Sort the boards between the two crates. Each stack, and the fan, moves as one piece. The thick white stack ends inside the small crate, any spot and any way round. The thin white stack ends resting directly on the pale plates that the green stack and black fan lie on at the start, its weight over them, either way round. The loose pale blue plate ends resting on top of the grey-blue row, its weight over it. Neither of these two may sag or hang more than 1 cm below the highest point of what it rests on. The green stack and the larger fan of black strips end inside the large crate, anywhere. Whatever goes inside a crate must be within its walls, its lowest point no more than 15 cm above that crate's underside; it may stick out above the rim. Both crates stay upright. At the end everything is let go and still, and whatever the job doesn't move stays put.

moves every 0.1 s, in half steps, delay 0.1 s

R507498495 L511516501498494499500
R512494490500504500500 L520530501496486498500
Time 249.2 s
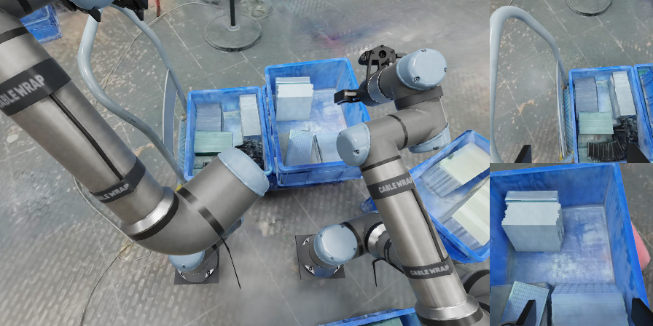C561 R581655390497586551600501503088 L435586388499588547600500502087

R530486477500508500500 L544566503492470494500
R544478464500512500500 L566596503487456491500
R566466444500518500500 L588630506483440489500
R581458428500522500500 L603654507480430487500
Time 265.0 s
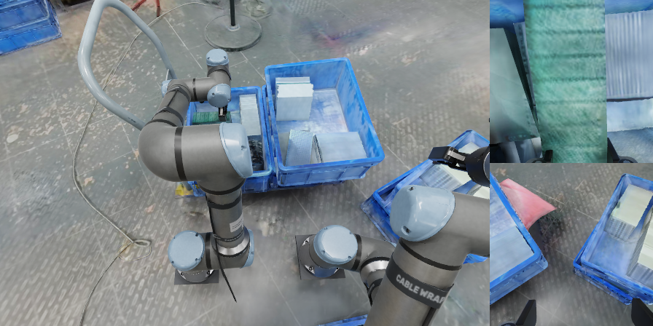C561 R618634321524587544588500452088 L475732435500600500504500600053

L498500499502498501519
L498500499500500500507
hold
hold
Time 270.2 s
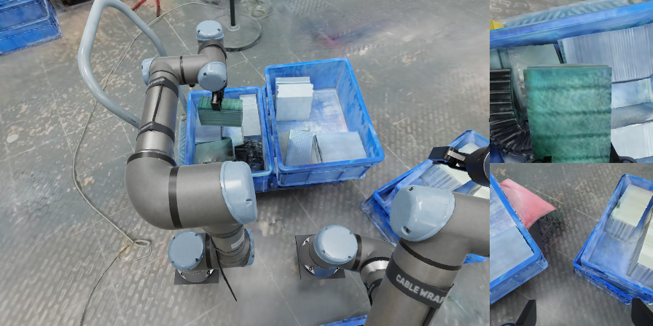C561 R618634321524587544588500452088 L478689417500600500518499598047

L592328406500550500490
L610338407500554500490
L628350407500558500490
L655384417502562501490
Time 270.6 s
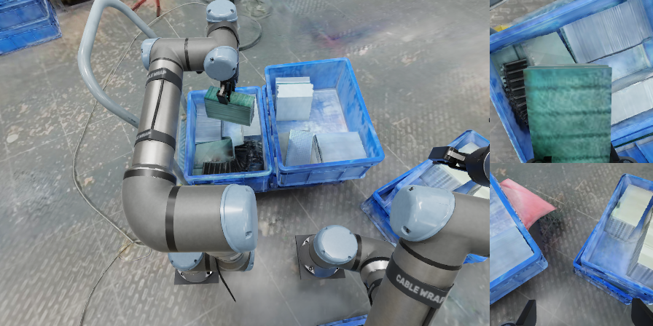C561 R618634321524587544588500452088 L491669406500600501539499592047

L677414426502566501490
L696446438502568501490
L707472447502568501490
L714490455502568501490
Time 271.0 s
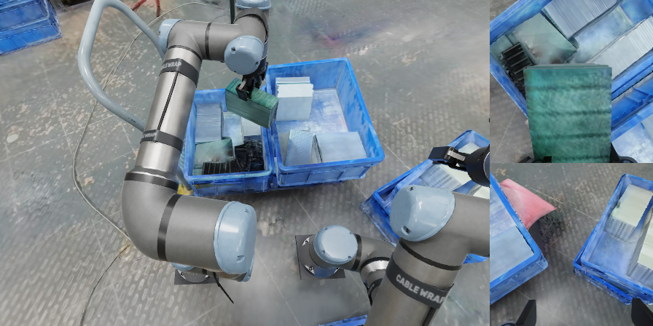C561 R618634321524587544588500452088 L514661398501600502563498578047

L717498457503568499490
L721504458504568500490
L722506461504568500490
L722506461504568500490
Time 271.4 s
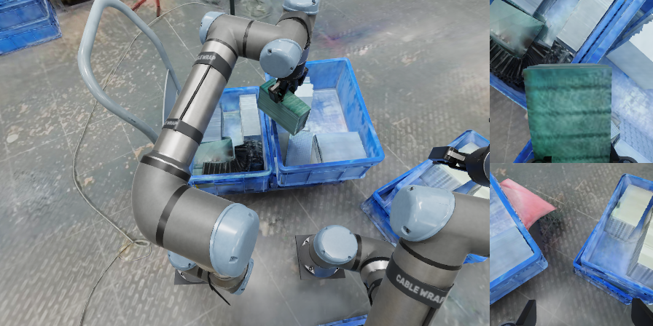C561 R618634321524587544588500452088 L540660394501600503582497557047

L722506461504568502490
L722508461504568502490
L722512461504568502490
L708536463502562501490
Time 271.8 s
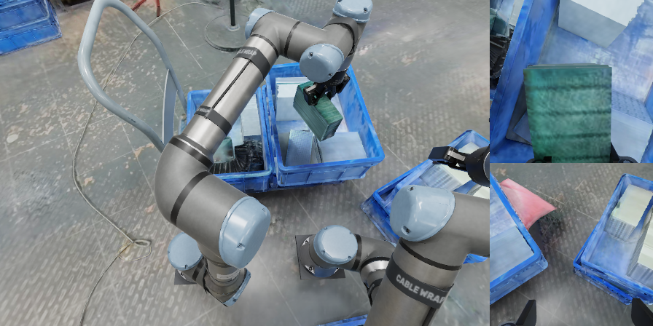C561 R618634321524587544588500452088 L567661389502600505595496531047

L693562464502558501490
L644592472502544501490
L601616481502530501490
L557616490500518500490
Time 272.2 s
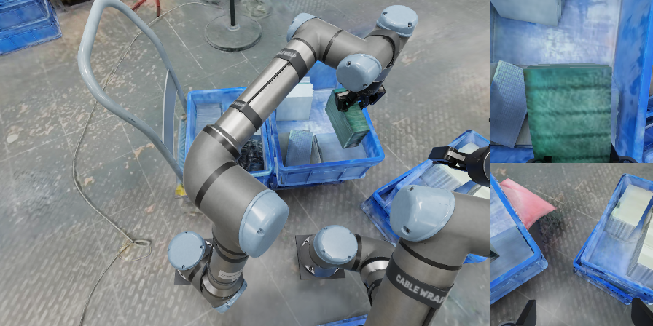C561 R618634321524587544588500452088 L585667386503600505599496513047

L528614494500510500490
L513596498
L505582498
L502564496
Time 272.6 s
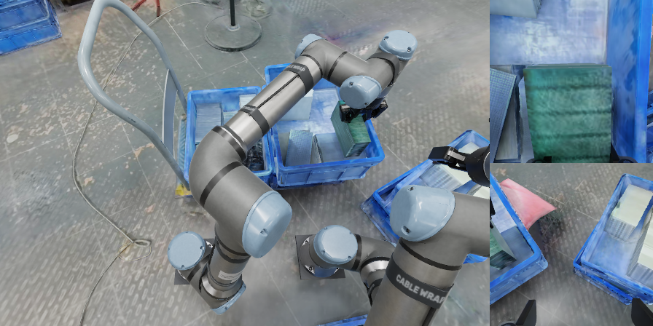C561 R618634321524587544588500452088 L588680386504600505600496509047

L501550498
L499534497499500502525
L499522497499500502525
L499512497499500502525
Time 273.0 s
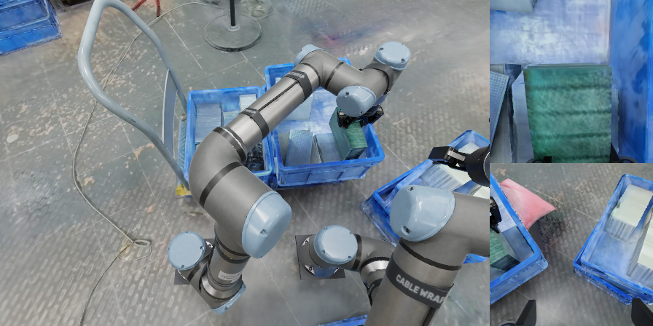C561 R618634321524587544588500452088 L588686385504600505600496509047

L498508499500500500525
L498508499500500500525
L498508499499500502512
L498504499
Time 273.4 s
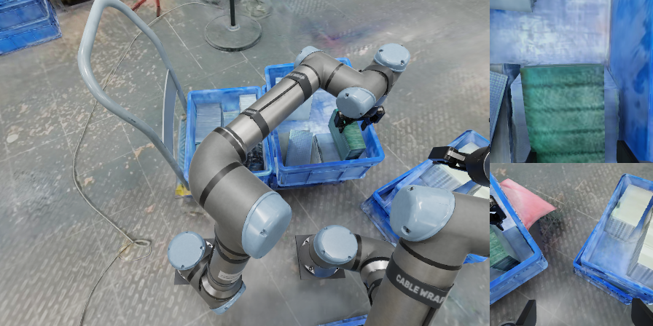C561 R618634321524587544588500452088 L588686385504600506600496509072

hold
hold
hold
hold
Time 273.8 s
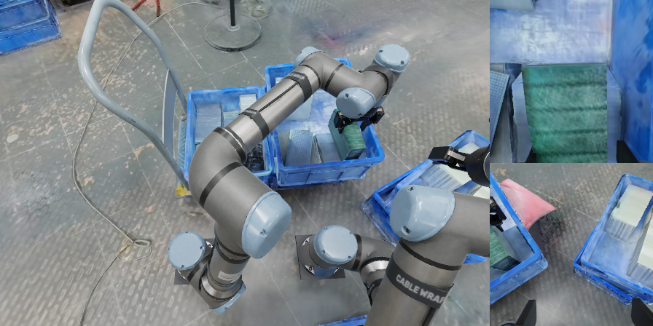C561 R618634321524587544588500452088 L588686385503600505600497509072

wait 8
L499478497
L499458497
L486436518501484498515
L475422539501470498515
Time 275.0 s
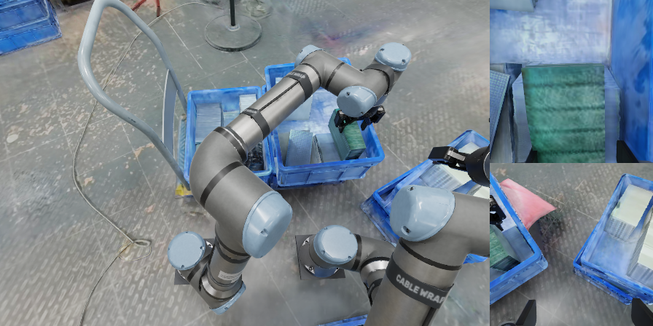C561 R618634321524587544588500452088 L588684385503600505600497509072

L454440582500442496515
L436462618501418494515
L422486647501400494510
L414502663501388494500
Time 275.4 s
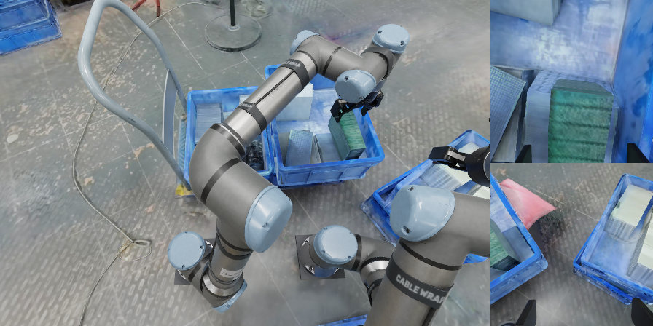C561 R618634321524587544588500452088 L583677395503600506594495534087

L409510672502382492500
L409514676502380492500
L407516675502380492500
L407516675502380492500
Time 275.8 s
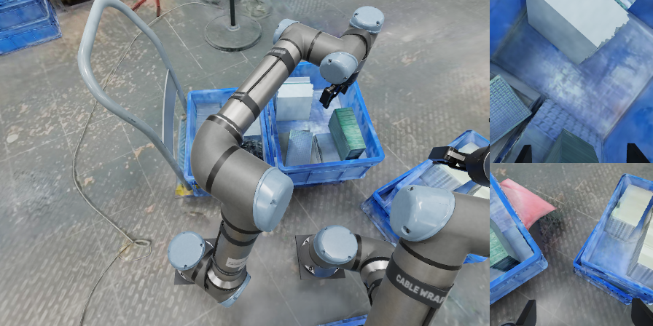C561 R618634321524587544588500452088 L571678418503600509562491578087

L413516664501388494500
L419516654501396494500
L431514631500412496500
L438512612500424496500
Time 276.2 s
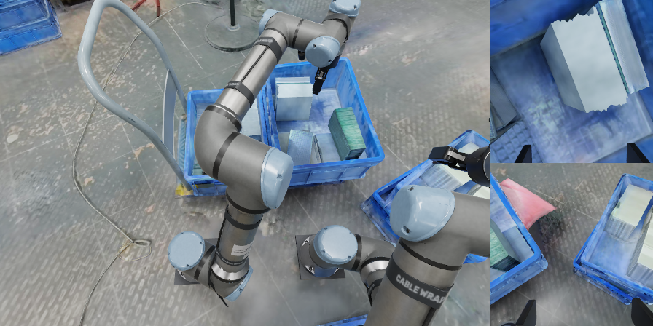C561 R618634321524587544588500452088 L562680437501599510523490597087

L452510586502442496500
L464508564501456498500
L476506542501472498500
L484504526500482500500
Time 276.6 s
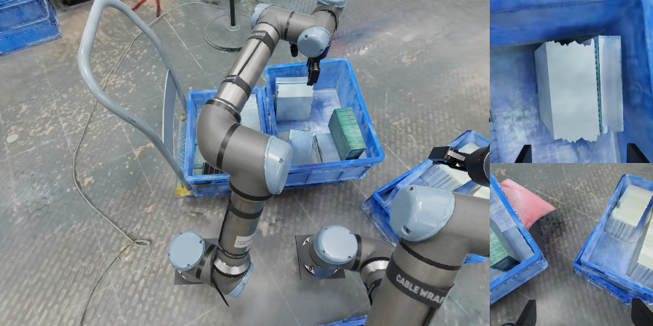C561 R618634321524587544588500452088 L557681445500599511503489599087

L491502513500490500500
L494502508
L495500504
L496500503
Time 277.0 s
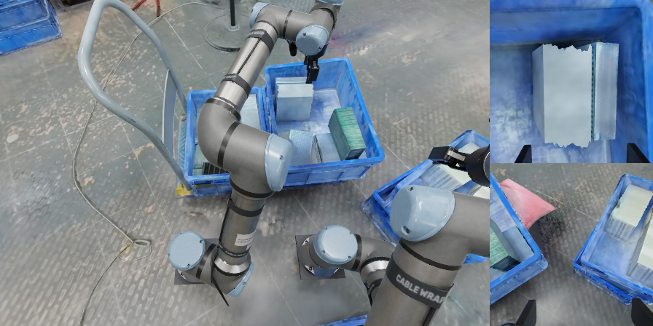C561 R618634321524587544588500452088 L557681446500599511499489599087

hold
hold
hold
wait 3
L488518493494502499490
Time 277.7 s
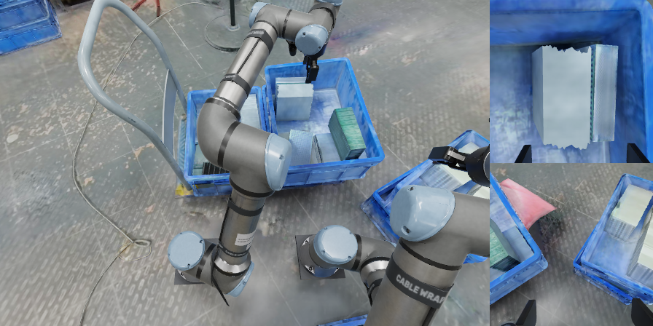C561 R618634321524587544588500452088 L556681447500599511499489599087

L475534487490504497490
L459560479480506494490
L445576471474508493490
L450580474470508493493
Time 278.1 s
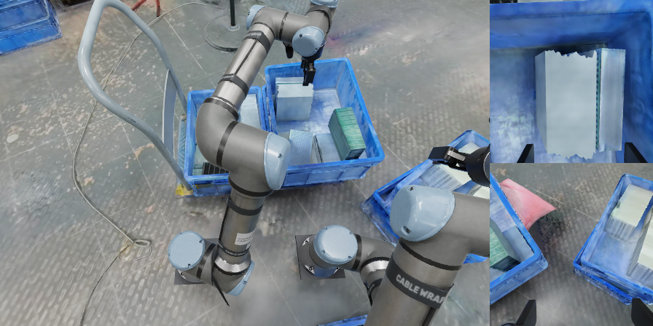C561 R618634321524587544588500452088 L553687445501600505501495600077

L458580476464508495500
L474568482466506496500
L486560488469504499500
L492540494478502499500
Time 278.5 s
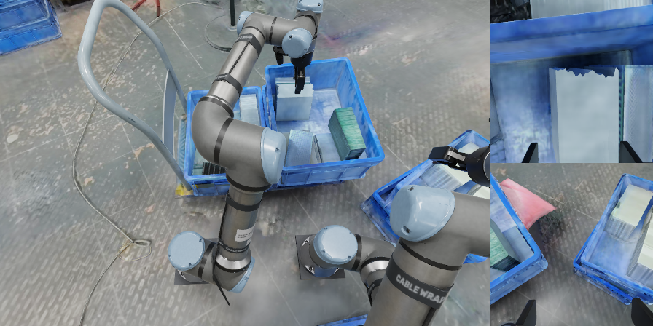C561 R618634321524587544588500452088 L548696442503599490504510599077

L497524496487500500500
L499514497491500500500
L501506498
hold
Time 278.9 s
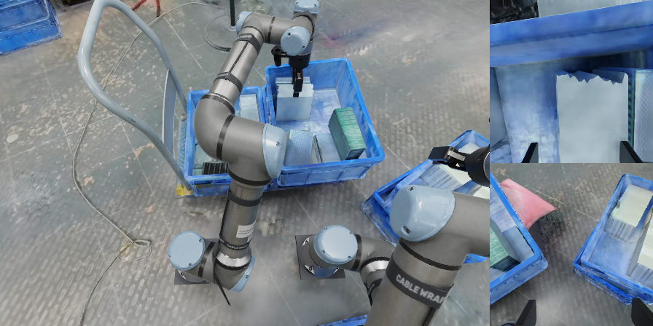C561 R618634321524587544588500452088 L548699442503599485504515599077

hold
hold
hold
hold
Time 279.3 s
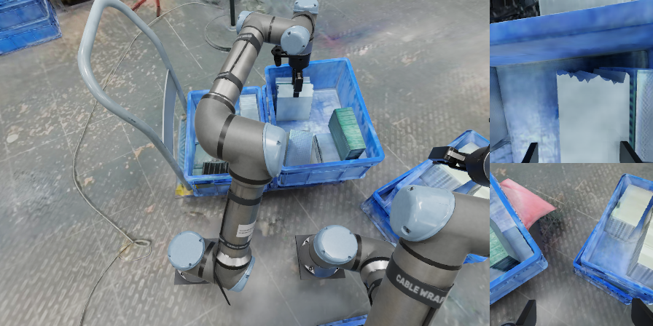C561 R618634321524587544588500452088 L548699442503599485504515599077

hold
L500502500
L500504500
L500506500
L498508499
L498506499
L498506499
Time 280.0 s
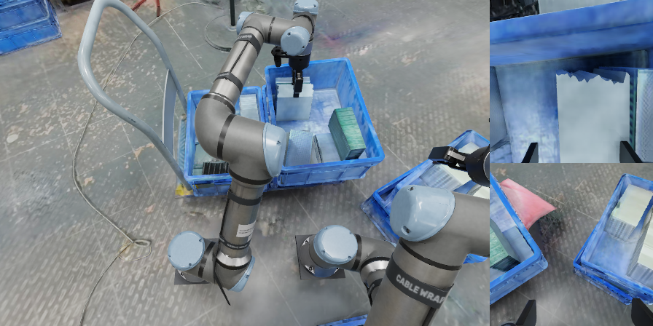C561 R618634321524587544588500452088 L548700442503599485504515599077

L498504499
L500500500
hold
L500498500
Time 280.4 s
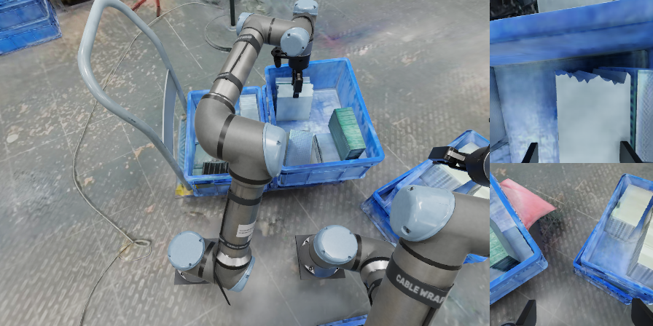C561 R618634321524587544588500452088 L548700442503599485504515599077

L500496500
L500494500
L500494500
hold
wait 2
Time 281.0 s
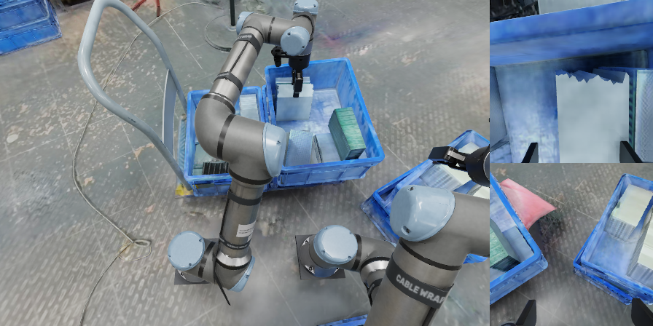C561 R618634321524587544588500452088 L548699442503599485504515599077

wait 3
L499502502
L501504503
L500504504
L500504504
L501504507
L501502507
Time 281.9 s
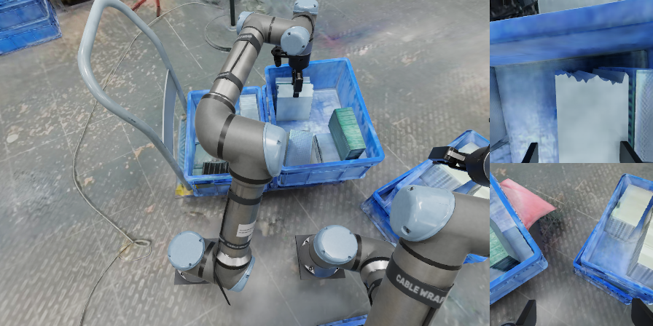C561 R618634321524587544588500452088 L548700443503599485504515599077

L500500509
L500500509
L498500508
L498500508
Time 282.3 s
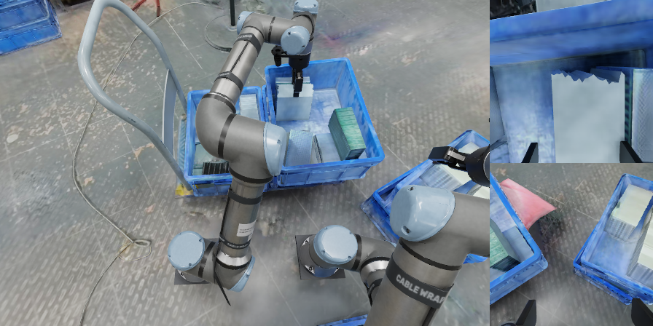C561 R618634321524587544588500452088 L548700444503599485504515599077

L498502508
L498502508
L499502506
L500504504
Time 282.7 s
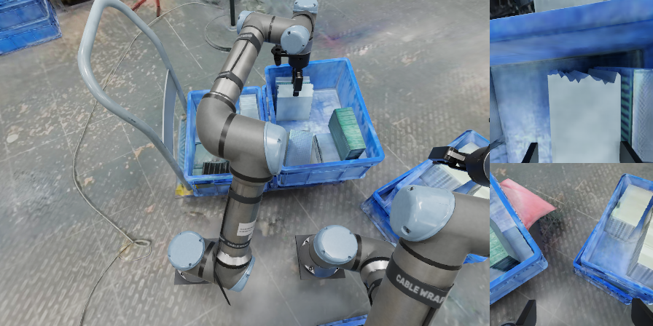C561 R618634321524587544588500452088 L548700444503599485504515599077

L499504502
L499506502
L499506502
L498508499
L498508499
L498510499
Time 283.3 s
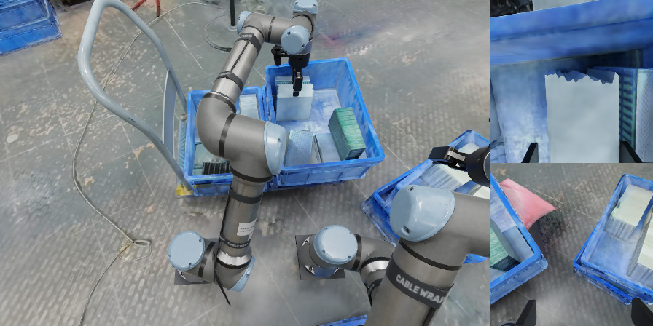C561 R618634321524587544588500452088 L548701445503599485504515599077

L498508499
L500500500
L500500500
L500498500
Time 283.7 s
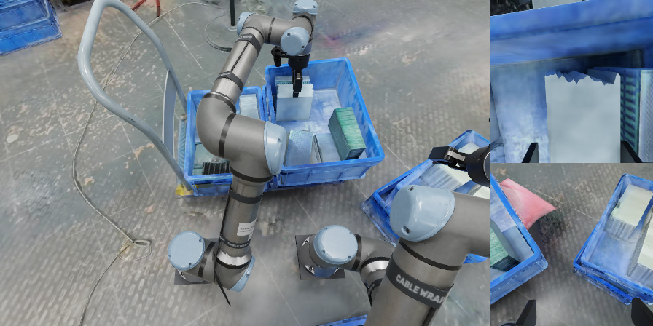C561 R618634321524587544588500452088 L548701444503599484504515599077

L501496498
L499494497
L499494497
L500502491
L499508484
L499514477
L500518470
L502524467493500501500
L501528469486500501500
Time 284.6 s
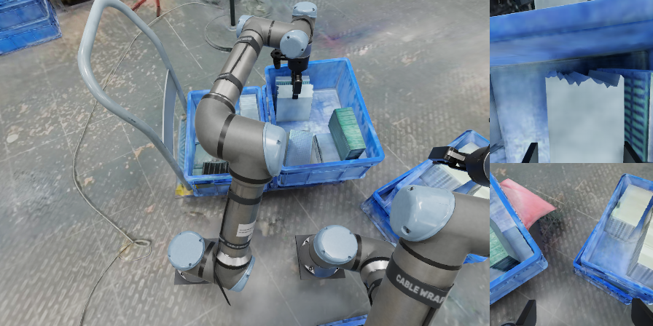C561 R618634321524587544588500452088 L547703442503599485504515599077

L502526471482500500500
L502526474479500500500
L502522483484500501460
L501514489488500501460
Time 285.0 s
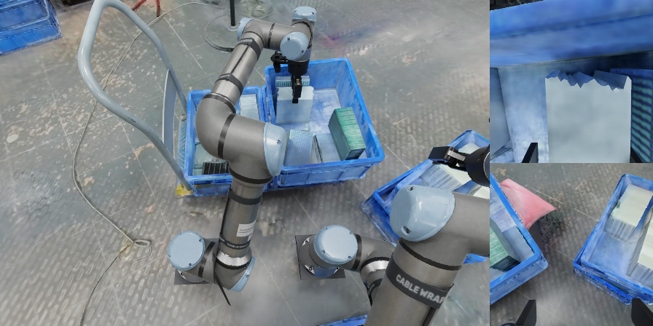C561 R618634321524587544588500452088 L548706439502597477504523597077

L501508494494500499460
L500504496
L500504496498500499460
L501502498498500499460
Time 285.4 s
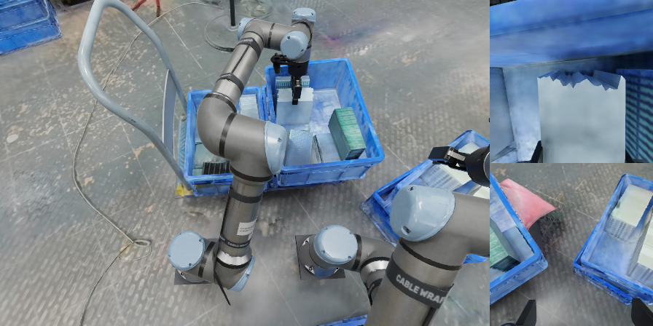C561 R618634321524587544588500452088 L548707438502597476504524597065

L501502498498500499460
L501502498498500499460
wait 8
L500484496
L500464496
L502428488506500501490
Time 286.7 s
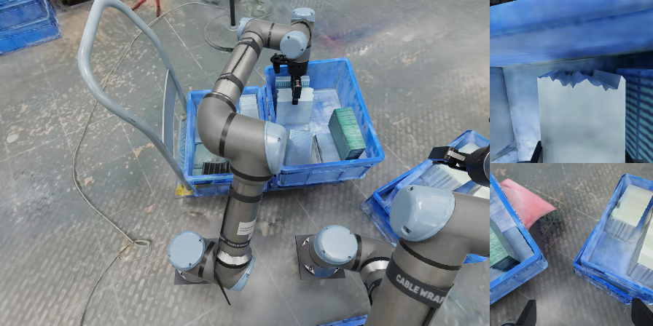C561 R618634321524587544588500452088 L548706438502597474504526597065

L504392484514498499490
L504362475522496501490
L503338468528496499490
L498326456530494500490
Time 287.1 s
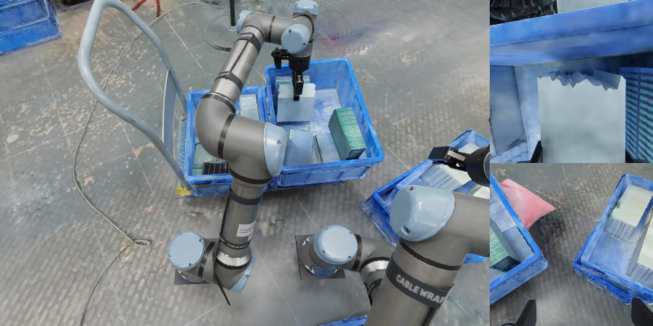C561 R618634321524587544588500452088 L548695436502598479503520598065

L494320447530494498490
L487326439530494500490
L483336434528494499490
L482358436523496499490
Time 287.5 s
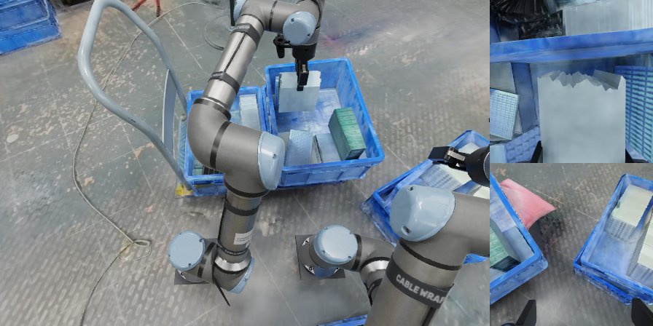C561 R618634321524587544588500452088 L547673429503600492500508600065

L481378442521496500490
L486404454516498499490
L487426464512498499490
L492448476509500500490
